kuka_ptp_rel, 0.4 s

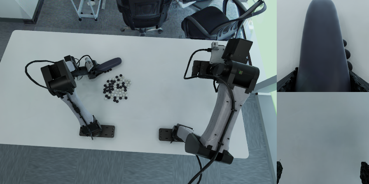R joints -14 76 99 -83 -5 -11, 274 -282 326, 50 -3 -86, -4 -100 1, 94. L joints 27 129 72 -30 62 87, 405 269 12, 42 -78 -46, -88 -47 -1, 52. Camera -28 -6 886, 31 1 -95, 6 -100 1

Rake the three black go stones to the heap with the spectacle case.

L: PTP_REL {A1 -0.59, A2 -1.35, A3 -2.54, A4 -0.29, A5 -0.10, A6 1.87}
L: GRIP(49.9)
